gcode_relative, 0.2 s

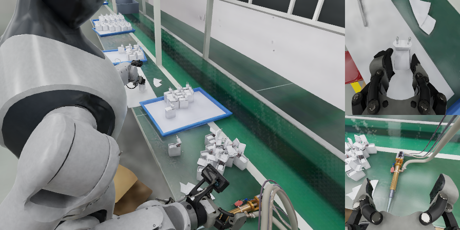R 350 -244 191, 94 14 -29, 16 -99 2, 121. L 372 809 71, 44 63 -64, 82 -58 0, 33. Camera 52 -552 768, 30 76 -57, 93 -37 0

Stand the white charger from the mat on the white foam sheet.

T2 G91 G1 X0.3 Y1.2 Z-11.0 A0.0 B0.0 C0.0 S18.6
